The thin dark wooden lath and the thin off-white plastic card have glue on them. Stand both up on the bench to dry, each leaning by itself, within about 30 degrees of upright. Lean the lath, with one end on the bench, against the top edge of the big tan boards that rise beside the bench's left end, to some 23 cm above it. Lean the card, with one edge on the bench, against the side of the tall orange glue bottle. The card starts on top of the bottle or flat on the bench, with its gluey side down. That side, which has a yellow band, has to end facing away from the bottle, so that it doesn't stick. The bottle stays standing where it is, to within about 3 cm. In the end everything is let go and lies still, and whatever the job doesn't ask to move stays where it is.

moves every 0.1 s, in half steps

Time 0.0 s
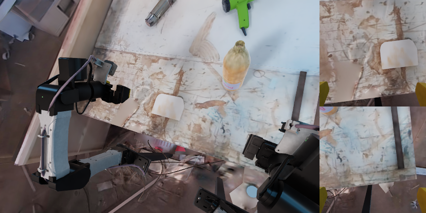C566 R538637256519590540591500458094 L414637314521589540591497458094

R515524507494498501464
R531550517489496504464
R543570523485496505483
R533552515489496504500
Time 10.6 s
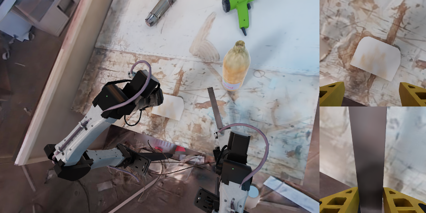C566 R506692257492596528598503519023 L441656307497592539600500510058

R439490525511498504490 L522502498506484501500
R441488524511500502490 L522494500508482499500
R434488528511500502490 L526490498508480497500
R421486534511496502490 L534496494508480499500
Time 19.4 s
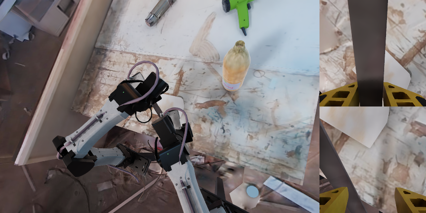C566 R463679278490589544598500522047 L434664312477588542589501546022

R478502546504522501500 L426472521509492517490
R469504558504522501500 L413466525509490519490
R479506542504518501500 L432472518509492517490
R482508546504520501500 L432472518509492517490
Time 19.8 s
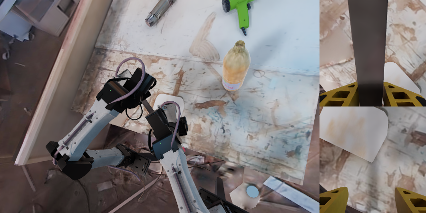C566 R459680285494589545599500512047 L423659315471585544586503551022

R481508552506520501500 L428472519509492519490
R475512565506522501500 L413466523510488521490
R482512546504518501500 L432470518509492517490
R483516554504520501500 L432472518507492519490
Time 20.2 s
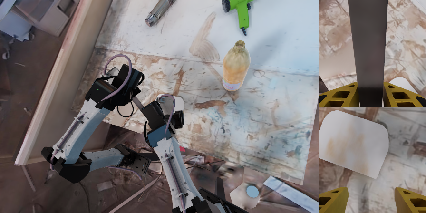C566 R456682294499588547600501502047 L412655318464581546582505557022

R483518566506522501500 L428470520509490519490
R479526581506524499500 L415464525512488520490
R488526559504520499500 L435468521509492517490
R492526560504520499500 L434470519509492519490
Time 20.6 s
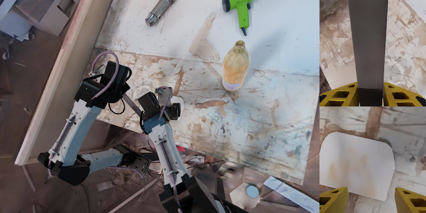C566 R453686305503587548600501492047 L401651321456577547578506562022

R492524568504522501500 L431470524509490519490
R490530583504526499500 L417464526512486520490
R498530557502520498500 L434470517507490519490
R500532557502522498500 L434470517507490519490
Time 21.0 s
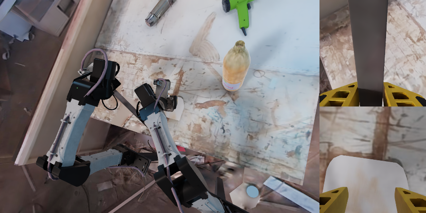C566 R449689315507587549598502483047 L391647324449572548574507567022

R499528567504524499500 L429468522509490519490
R496530584506528499500 L415464525510486521490
R504532560502522498500 L434472516505490519490
R512524534502516498500 L434472516503490520490
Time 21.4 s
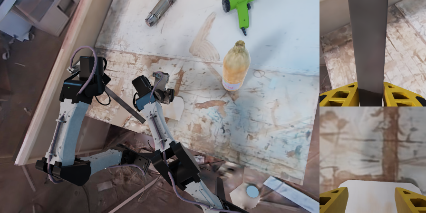C566 R446693326512586550596502473047 L380643328442565548569507572022

R517510515502510498500 L428470520507488519490
R516502509502508498500 L415466525508484521490
R517506507500506498500 L436476515503488518490
R515510505 L436478517501488518490
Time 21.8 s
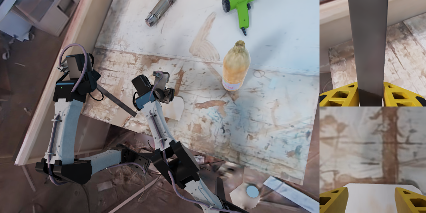C566 R446693327513586550596503471047 L369639331435558548563506578022

R515512505 L431478526503488518490
R513510506 L416476531505484519490
R509510503 L437486523499488516490
R504506501 L437486523499488516490
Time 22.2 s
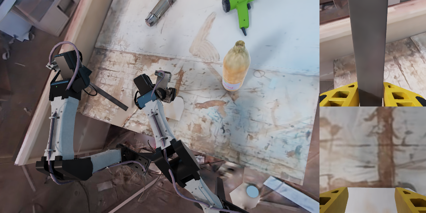C566 R448694327514586550595502469047 L358635335428551547557506582022

L430480530503486516490
L416474533505482517490
L438480527503486516490
L438472527505486515490
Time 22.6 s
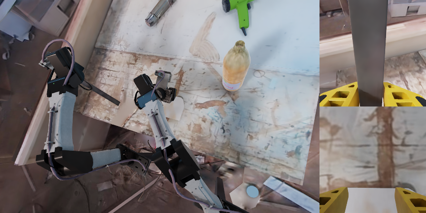C566 R448694327514586550595502469047 L347633339422545543551506586022

L430466528507484517490
L414466533509480519490
L435476525504484513490
L435476525504484513490
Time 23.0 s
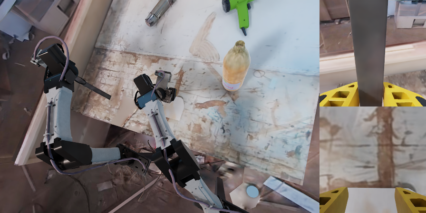C566 R448694327514586550595502469047 L336630342416537539544504590022

L430468528509482517490
L416462531511478518490
L435476521504482513490
L437492521504484511490
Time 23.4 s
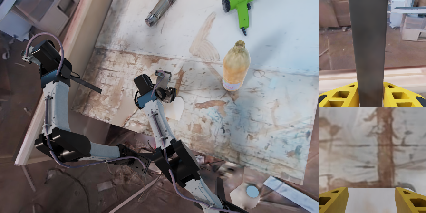C566 R448694327514586550595502469047 L325626346410528534536501593022

L437498523506486511490
L435502523504486511490
L454506518499490508490
L468512514499494504490
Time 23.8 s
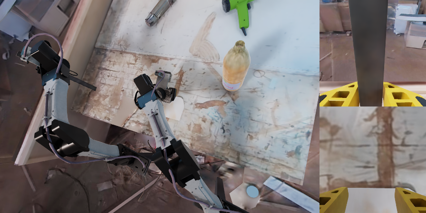C566 R448694327514586550595502469047 L318627348407523530531499595022

L476514512
L474520513
L476532514
L478540516494500499490
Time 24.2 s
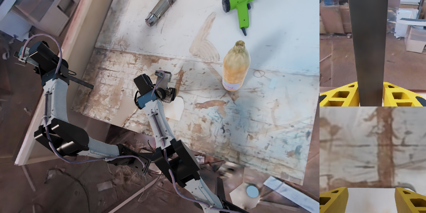C566 R448694327514586550595502469047 L315626348406520529529497596022

L482544515493502497490
L482548515491502497490
L483550517493502497490
L485550517491502497490
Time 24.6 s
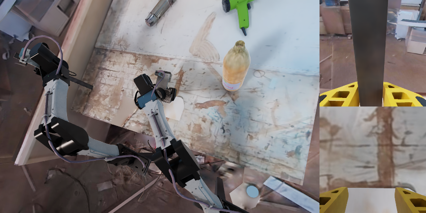C566 R448694327514586550595502469047 L313628348406519529529497596022

L489544516491502495490
L491538516493504495490
L493534515493502497490
L492532514493502497490
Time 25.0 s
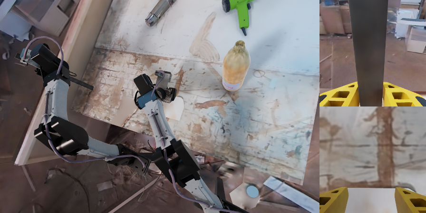C566 R448694327514586550595502469047 L312629349406520529529498596022

L494532513493502497490
L494528511493502497490
L497518507
L498506502
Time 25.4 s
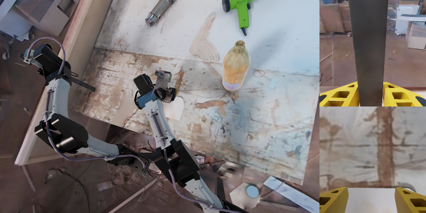C566 R448694327514586550595502469047 L312633350407522529530500595022

hold
hold
hold
R500528500 L500500500502500500537
R502556500500498498500 L500498500502500500537
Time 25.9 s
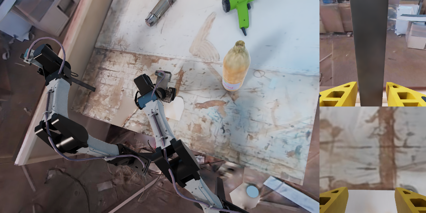C566 R448695328514585551595503469048 L312633350407522530530500595044

R505578495 L500500500500500500527
R508588490493498495500
R507562493493498495500 L523496494
R505530493495498497500 L540492487
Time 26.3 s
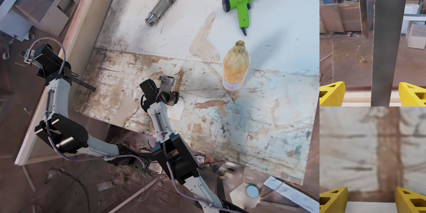C566 R449707327515586549595501470048 L312635350407523529530501595057

L550484481
L546468482506498501500
L543452478511496504500
L540454475511496504500
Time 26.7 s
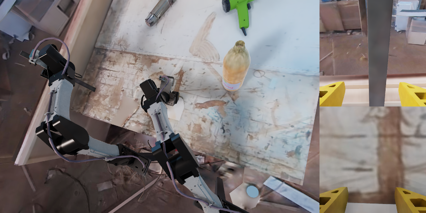C566 R449707327515586550595501470048 L317635349408524530531503595057

L540460475509496503500
L537464479509496503500
L533464480509496503500
L533468478509496503500
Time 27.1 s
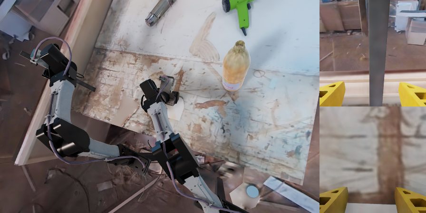C566 R449707328515585550596501470048 L321634348408524530531503595057

L533468478507496503500
L533466478509496503500
L527466481509496503500
L521468482509496503500
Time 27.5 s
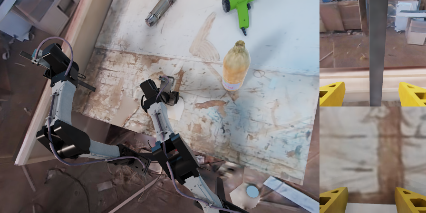C566 R449707328515585550596501471048 L323634347408524530531502595057

L515470483507496503500
L515470483507496503500
L516472485507498503500
L516470485507498503500
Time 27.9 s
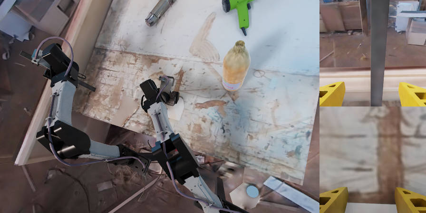C566 R449707327515585550596501471048 L324632347407523529531502595057

L512474488507498503500
L507484491
L502496498
hold
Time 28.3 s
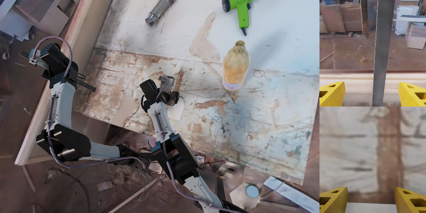C566 R449707327515585550596501471048 L325629345407521529530500596057

L500504502
L500504502
L500504502
L500504502
L500504502
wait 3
R495500483498506500512
R492502463498512502512
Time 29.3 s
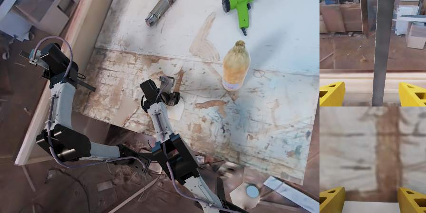C566 R449707326515586549595500469056 L325629345407521529530500596057

R489502449498522502506
R488502445496530503500
R478502443499534504500
R474502442499536504500
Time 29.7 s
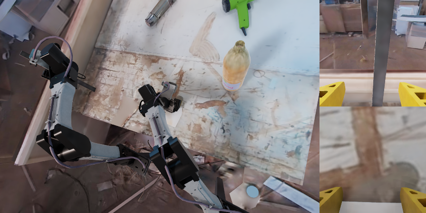C566 R450707318522588543589500455059 L325629345407521529530500596057

R469502440499536504500
R468502443501536504500
R462502446501534506500
R458502446501534506500
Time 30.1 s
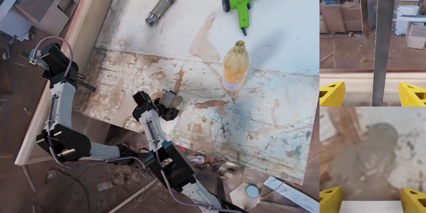C566 R449707308530589535579498439059 L325630345407521529530500596057

R453502449501534508500
R447504452502534510500
R442504459504536511500
R437504466506536513500
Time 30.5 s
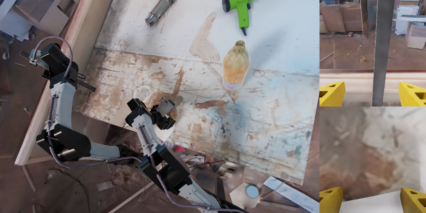C566 R445707297535590526567495426059 L325630345407521529530500596057

R436504472508540513500
R436504470508540513500
R438504480508536513500
R443504488510530512500
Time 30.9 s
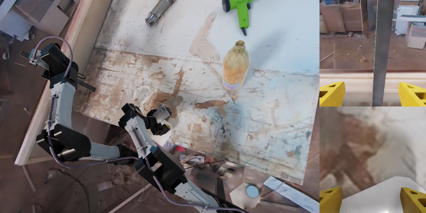C566 R441707290538591518551495414059 L325630345407521529530500596057

R449504499510520510500
R456504504510510508500
R466504512509502507500
R474502517507500505500
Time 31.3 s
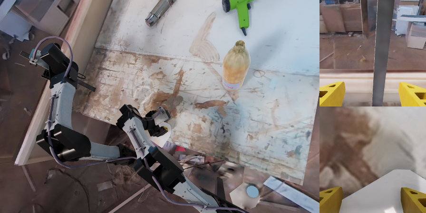C566 R439707289537591516545497411059 L325630345407521529530500596057

R483500519507498505500
R488496522507498505500
R492484522507496505500
R496472523507496503500
R496446523507496505500
R494420523507496505500
R483424531514496508500
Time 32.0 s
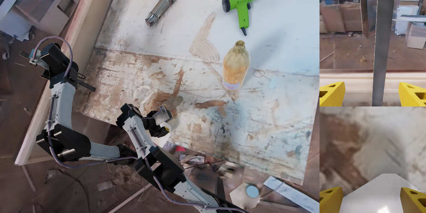C566 R441704288540591511544492411059 L325630345407521529530500595057

R474438537518496511500
R477454530518496509500
R479456530516496509500
R479458530516496509500
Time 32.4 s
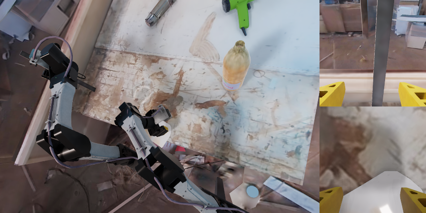C566 R440702289539591512545493411059 L325630345407521529530500595057

R479458530516496509500
R484464523513496506500
R489472516511496504500
R494480511508498501500
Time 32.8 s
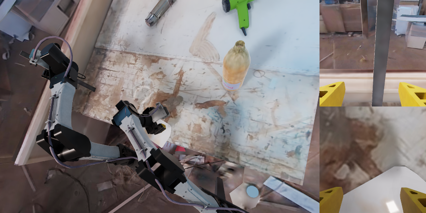C566 R438698291535592517546499411059 L325630345407521529530500595057

R499488506506498499500
R499496504
hold
hold
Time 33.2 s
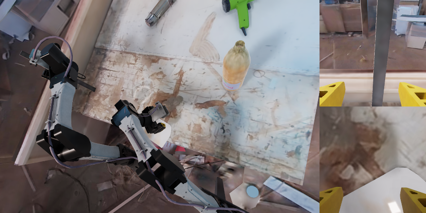C566 R438697292536592519546500411059 L325630345407521529530500595057

hold
hold
R507502493510502510489
R514500485522502521489
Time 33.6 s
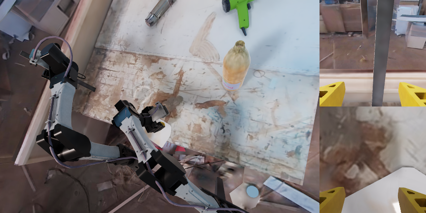C566 R438697293531592524546508411052 L325630345407521529530500595057

R531492470524502524494
R543488464524504524500
R553492464523504525500
R563496467521502525500
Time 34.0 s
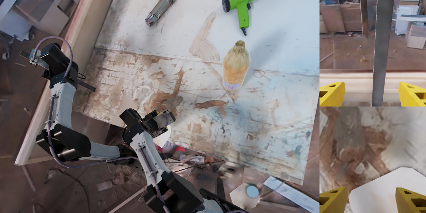C566 R442692290514589544541536416049 L325630345407521529530500595057

R572498469519502525500
R571496467517498526500
R565500464515496528500
R560504461515492528500
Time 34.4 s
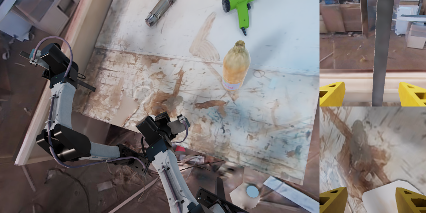C566 R453685288500579561530558424049 L325630345407521529530500595057

R549514453513488528500
R539522446513486530500
R515542434513482530500
R495558426513478528500
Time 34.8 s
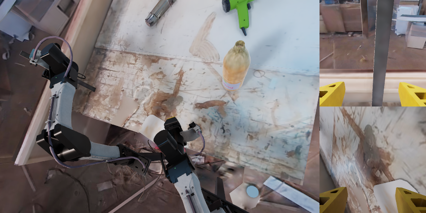C566 R460683283484564575519576438049 L325630345407521529530500595057

R474578419506478521500
R460588420500478514500
R448588422498478513500
R448588424495482509500
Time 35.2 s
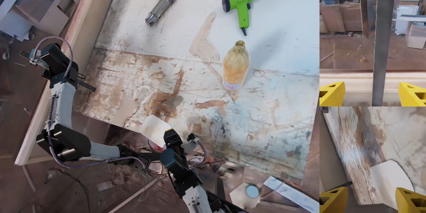C566 R453689273468552579516585450049 L325630345407521529530500595057

R455596427492484501500
R464598431491488497500
R483584448491494493500
R494576452490496490500
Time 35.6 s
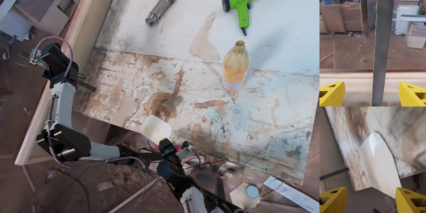C566 R445696265460549578516587454049 L325630345407521529530500595057

R496566456492494489500
R498564454494492489500
R501562459492494489500
R504560463492494487500
